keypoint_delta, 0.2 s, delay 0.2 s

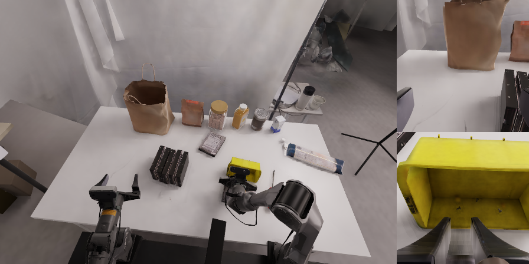R 202 828 411, 20 62 76, 97 -1 -25, 20. L -276 666 323, -4 15 99, 100 5 3, 100. Camera 871, 1 77 64, 100 -2 0

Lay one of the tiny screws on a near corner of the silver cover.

R505519532505500498496500501 L500500500
